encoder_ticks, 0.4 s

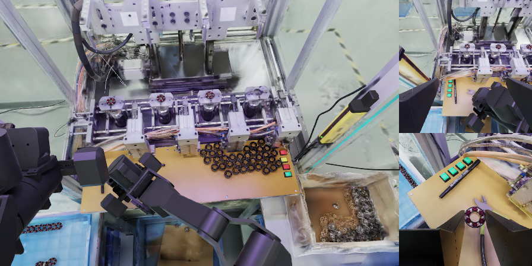R joints 50 142 99 -7 1 1, 389 215 86, 43 50 -76, 76 -66 0, 21. L joints 0 71 73 -44 0 0, 355 252 388, 75 0 -66, 1 -100 1, 86. Camera 149 22 832, 45 -5 -89, -9 -100 1
2622,3662,3179,1972,2057,2059,21,2051,2850,2879,1552,2047,2044,86

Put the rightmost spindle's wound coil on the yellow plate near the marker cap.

2627,3710,3190,2016,2055,2058,14,2051,2850,2879,1552,2047,2044,86
